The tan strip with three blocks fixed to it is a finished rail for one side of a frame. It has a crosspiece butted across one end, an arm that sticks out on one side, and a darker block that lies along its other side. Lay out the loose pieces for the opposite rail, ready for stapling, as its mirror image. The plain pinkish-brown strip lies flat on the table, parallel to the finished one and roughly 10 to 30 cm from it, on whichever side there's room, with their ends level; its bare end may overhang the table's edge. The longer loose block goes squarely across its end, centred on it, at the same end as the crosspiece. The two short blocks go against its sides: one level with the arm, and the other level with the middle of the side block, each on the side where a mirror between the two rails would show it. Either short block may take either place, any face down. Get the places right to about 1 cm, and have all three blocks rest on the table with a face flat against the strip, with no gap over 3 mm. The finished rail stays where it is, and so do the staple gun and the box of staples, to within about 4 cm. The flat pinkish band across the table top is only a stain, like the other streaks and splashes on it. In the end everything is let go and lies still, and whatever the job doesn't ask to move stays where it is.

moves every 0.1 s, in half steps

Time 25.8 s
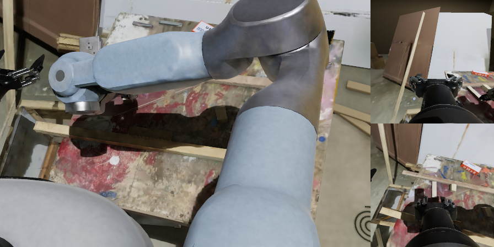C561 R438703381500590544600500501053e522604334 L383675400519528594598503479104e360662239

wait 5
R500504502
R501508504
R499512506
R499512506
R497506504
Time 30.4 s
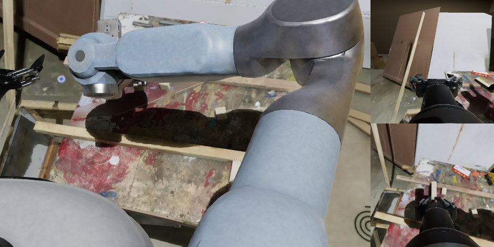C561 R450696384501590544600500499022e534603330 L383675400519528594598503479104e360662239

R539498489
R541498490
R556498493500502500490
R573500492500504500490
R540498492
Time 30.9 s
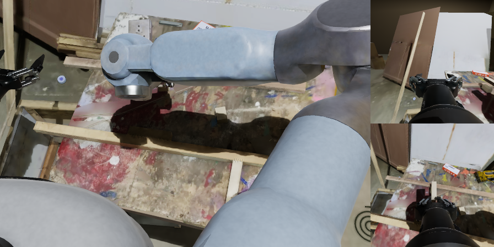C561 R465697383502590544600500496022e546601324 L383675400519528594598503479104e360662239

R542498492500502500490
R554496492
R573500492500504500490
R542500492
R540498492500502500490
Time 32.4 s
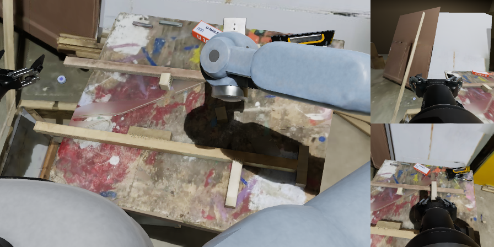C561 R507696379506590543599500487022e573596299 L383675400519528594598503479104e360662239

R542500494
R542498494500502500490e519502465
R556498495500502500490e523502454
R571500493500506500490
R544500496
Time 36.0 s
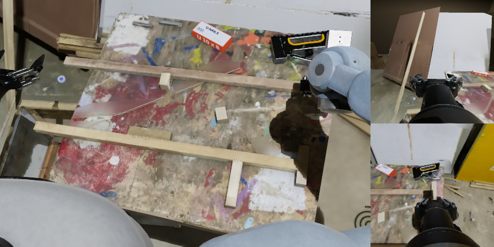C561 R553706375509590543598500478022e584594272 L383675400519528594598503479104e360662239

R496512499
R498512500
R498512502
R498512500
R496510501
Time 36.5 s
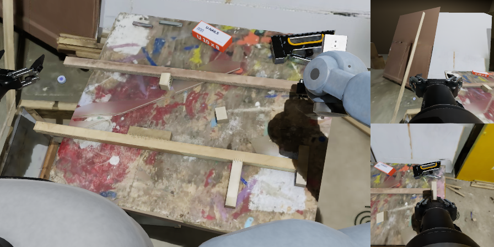C561 R552708375509590543598501478022e584595274 L383675400519528594598503479104e360662239

R498510502
R498510502
R496506499
R492504500
R491504502
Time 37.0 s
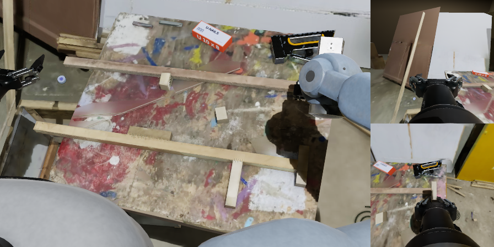C561 R551710375510590543598500478022e583596275 L383675400519528594598503479104e360662239

R494502501
hold
hold
hold
R500500498498500500518
R500500498498500500518
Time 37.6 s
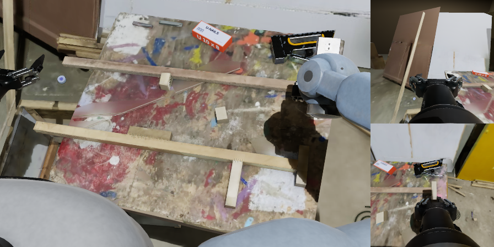C561 R550711375509590542598500478029e583596276 L383675400519528594598503479104e360662239

R500498502500500500515
R502498502500500500505
hold
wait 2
R498482502
R498466502
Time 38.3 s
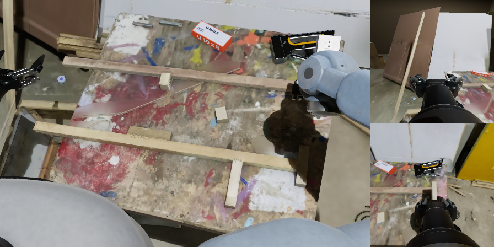C561 R550710375509590542598500478039e583596276 L383675400519528594598503479104e360662239

R498440502502500498517
R496426497500498500517
R464442495498492502512
R440466492496490499500
R431484487494488501500
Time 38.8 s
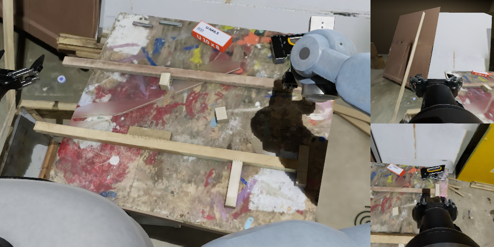C561 R545697374509591540598499481055e584592274 L383675400519528594598503479104e360662239

R431492489494488501500
R431500487492488500500
R423504485492486500500
R427504486494486501500
R426504483494486501500
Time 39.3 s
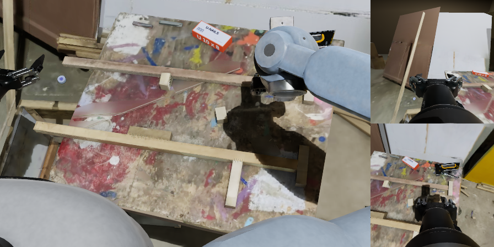C561 R525696370504594535600498494056e581594283 L383675400519528594598503479104e360662239

R428506484492486500500
R426508483492486500500
R430508484492486500500
R434508483494488501500
R459504490496492501500
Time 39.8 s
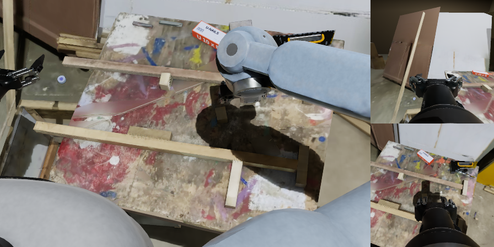C561 R508698367499596529600499505056e576597293 L383675400519528594598503479104e360662239

R467510490496494501500
R471516492498496500500
R471518490498496500500
R480516490496496499500
R485512493e490490520
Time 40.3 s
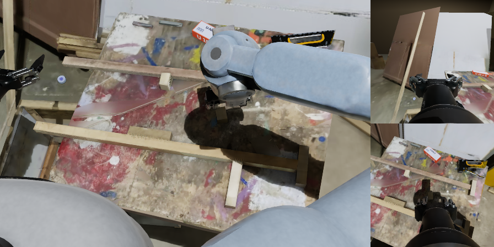C561 R501700366498596527600500508056e573598297 L383675400519528594598503479104e360662239

R489512494e490486518
R491508496498498500500
R491508496
R491508496500498500500
R491508496
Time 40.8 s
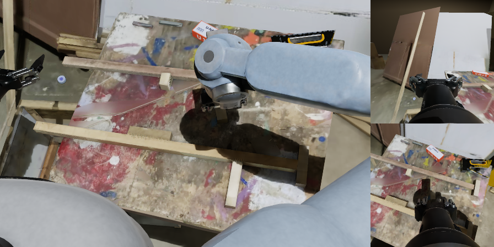C561 R498702365497596527600500510056e572597300 L383675400519528594598503479104e360662239

R491508494498498500500e493488515
R495506495e494486511
hold
hold
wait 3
R500506500
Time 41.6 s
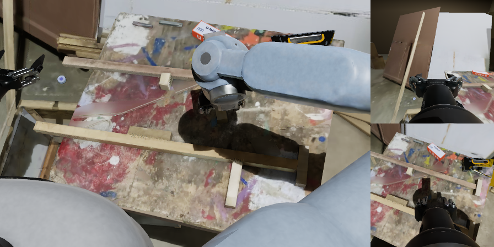C561 R497703365497597526599500510056e571596302 L383675400519528594598503479104e360662239

R500510502
R500512502
R502514500
R502510500
R500510500e494488511
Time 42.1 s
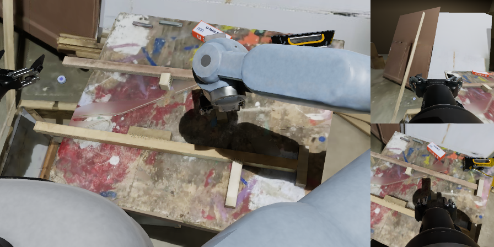C561 R497705365497597526599500510056e570596303 L383675400519528594598503479104e360662239

R500512502e493486513
R502512502
R502512502
R500510502
R502512500
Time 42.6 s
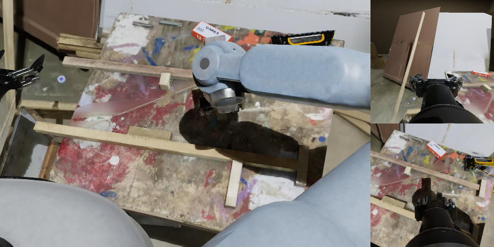C561 R497708366497597526599500510056e569595305 L383675400519528594598503479104e360662239

R502514500
R500516500500498500500e494494509
R500514500e492492511
R503508505
R501504504
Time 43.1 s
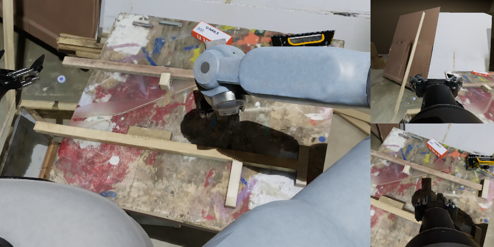C561 R497710367497597526599500511056e568595306 L383675400519528594598503479104e360662239

hold
hold
hold
R500502498500500500460
R500502498500500500460
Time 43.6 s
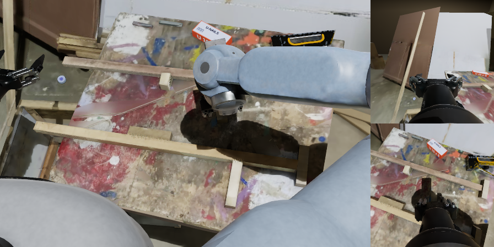C561 R497711367497596526599500511036e568595306 L383675400519528594598503479104e360662239

R500502498500500500460
R500500498500500500474
R500500498500500500477
R500500498500500500477
R500500498500500500477
R500484500
R500468500
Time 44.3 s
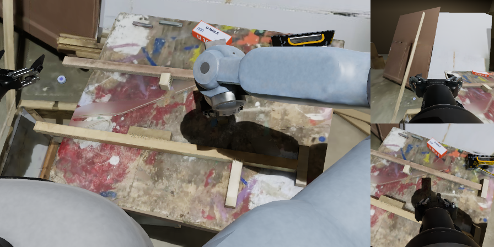C561 R497710366497597526599500511024e568594306 L383675400519528594598503479104e360662239

R502440509
R504422513500502500490
R517442538502510500490
R529468559502516500490
R541484561500520500490
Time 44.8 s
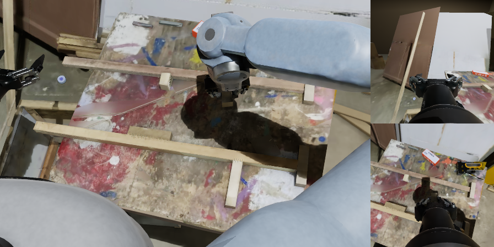C561 R502698373499597525600500503024e569589305 L383675400519528594598503479104e360662239

R538486567502520500490
R540494567502520500490
R542496567502520498490
R540500565500520498490
R537504560500518500490
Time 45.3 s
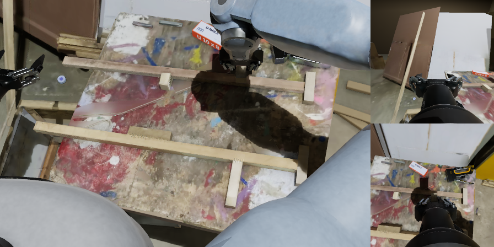C561 R512698388504597525599500486024e566589309 L383675400519528594598503479104e360662239

R536506554502516500490
R525506538502510500490
R513512525
R508518520500502500490
R509520518
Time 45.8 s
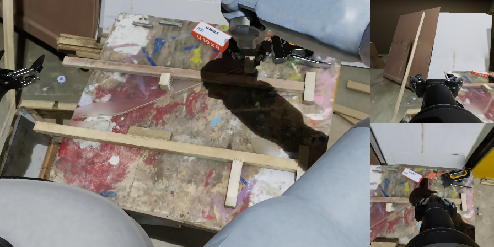C561 R517701395505597525598500480024e564591311 L383675400519528594598503479104e360662239

R507516516
R508514512500502500490
R506510509e492492511
R505510507e492488511
R506506511
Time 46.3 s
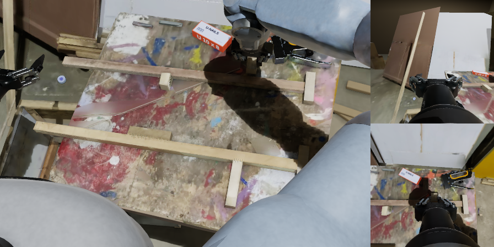C561 R518705397506597525598500479024e562591313 L383675400519528594598503479104e360662239

R504504511
R504506509
R501506504
hold
hold
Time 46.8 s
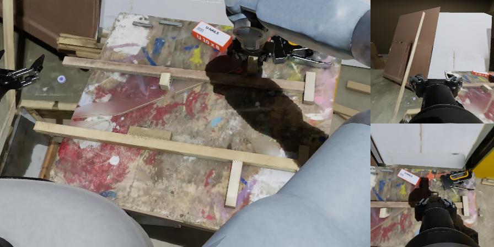C561 R519706399506597525598500479025e561591314 L383675400519528594598503479104e360662239

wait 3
R500504502500502500490
R500508502
R500512500
R500512498
R500508498
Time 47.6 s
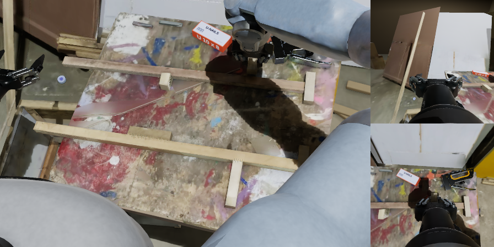C561 R519708399506597525598500478025e561592314 L383675400519528594598503479104e360662239

R500508498
R498510498e495492505
R499512496e495492507
R500506498
R501502496
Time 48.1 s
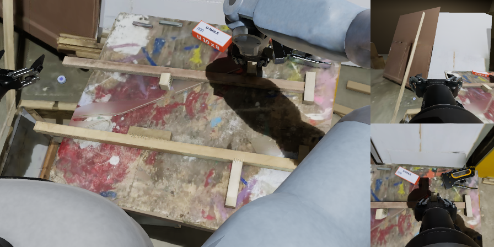C561 R519710398506597525598500478025e560592315 L383675400519528594598503479104e360662239

R499500494
R498500491
R501500496
hold
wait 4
R502500498500502500518
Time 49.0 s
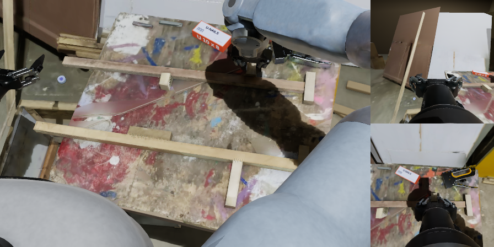C561 R518710397506597525598500478025e560592315 L383675400519528594598503479104e360662239

R500500498500502500518
R498500500500500500515
R498500500500500500505
hold
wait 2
R498484498
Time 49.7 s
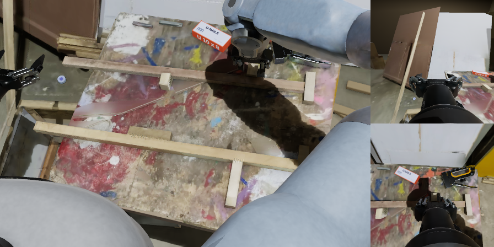C561 R518710397506597525597499477041e561591314 L383675400519528594598503479104e360662239

R499466496
R499440496
R497424495
R493410495
R493406493
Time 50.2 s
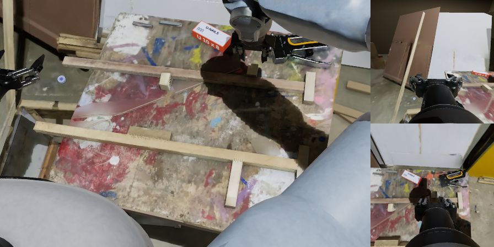C561 R518693394507597524597499477041e564584311 L383675400519528594598503479104e360662239

R494442497e516490481
R496480501e508506491
R498504498
hold
hold
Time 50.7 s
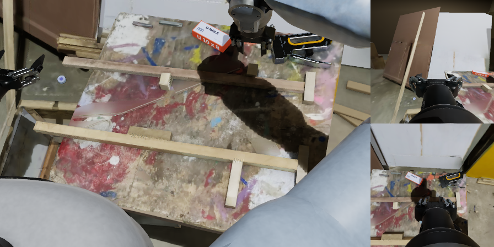C561 R518688394506597525597500477041e566583309 L383675400519528594598503479104e360662239

hold
hold
hold
hold
hold
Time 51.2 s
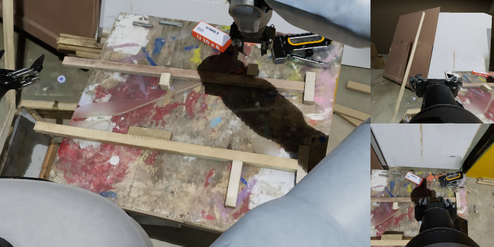C561 R518688394506597525597500477041e566583309 L383675400519528594598503479104e360662239

hold
hold
hold
hold
hold
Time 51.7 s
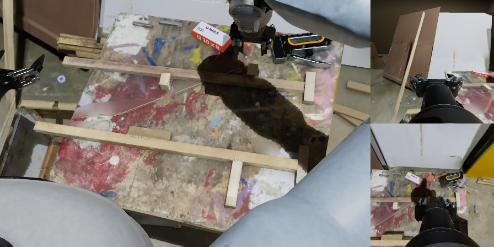C561 R518688394506597525597500477041e566583309 L383675400519528594598503479104e360662239

done
